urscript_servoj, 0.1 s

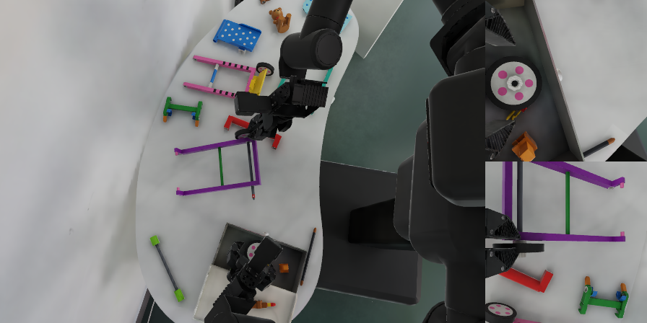R joints 87 -122 -62 -134 -125 14 -59, 364 -134 124, 38 12 -92, 30 -95 0, 12. L joints 89 115 51 -119 14 15 -42, 284 192 34, -15 -35 -93, -91 42 -1, 90. Camera 329 160 963, 5 -23 -97, -98 -21 0
servoj([1.5215, -2.1250, -1.0759, -2.3300, -2.1883, 0.2466, -1.0228]) # right
rq_move(226) # right
servoj([1.5528, 2.0127, 0.8923, -2.0740, 0.2461, 0.2538, -0.7275]) # left
rq_move(42) # left

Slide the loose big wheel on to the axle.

rq_move(255) # right
servoj([1.5653, 2.0308, 0.8903, -2.0696, 0.2426, 0.2611, -0.7141]) # left
rq_move(43) # left
